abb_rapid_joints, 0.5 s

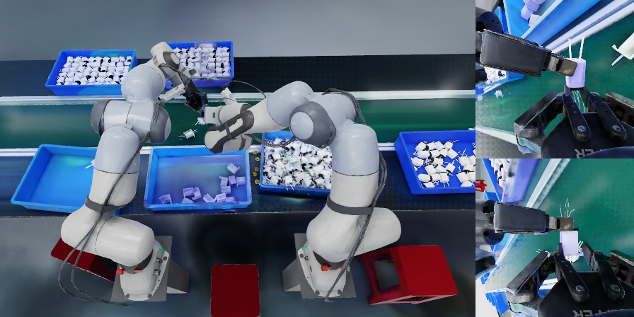R joints 9 41 33 -118 13 200 -129, 579 127 108, 47 55 -69, -41 -55 -72, 38. L joints -14 53 13 -69 -44 90 30, 625 126 99, -44 -51 -74, 21 74 -64, 23. Camera -187 -21 1097, 49 0 -87, -2 -100 -1
T_ROB_R: MoveAbsJ [8.9,41.1,33.4,-118.3,12.9,199.6,-129.4], vmax, fine, tool0;
T_ROB_R: g_MoveTo 38.0;
T_ROB_L: MoveAbsJ [-14.3,53.0,13.3,-68.7,-43.5,90.2,30.2], vmax, fine, tool0;
T_ROB_L: g_MoveTo 23.2;

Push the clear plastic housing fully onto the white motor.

T_ROB_R: MoveAbsJ [8.4,42.3,33.6,-117.7,12.0,200.4,-129.4], vmax, fine, tool0;
T_ROB_R: g_MoveTo 0.4;
T_ROB_L: MoveAbsJ [-14.4,52.6,13.3,-69.2,-43.0,89.9,31.0], vmax, fine, tool0;
T_ROB_L: g_MoveTo 49.5;
